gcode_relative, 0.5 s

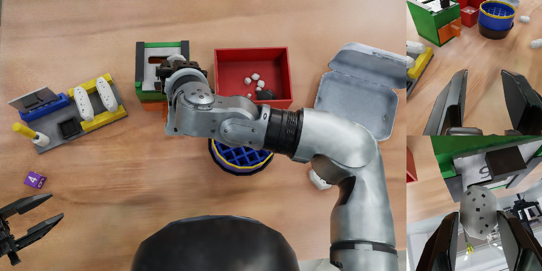R 380 49 147, 72 18 -67, 0 96 27, 34. L 147 247 151, 48 -81 -34, -85 -53 7, 32. Camera 113 16 689, 25 -1 -97, -4 -100 0

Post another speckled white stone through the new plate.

T1 G91 G1 X11.9 Y16.7 Z-4.6 A-6.9 B-3.3 C0.2 S0.0
T2 G91 G1 X0.0 Y0.0 Z0.0 A0.0 B0.0 C0.0 S31.1
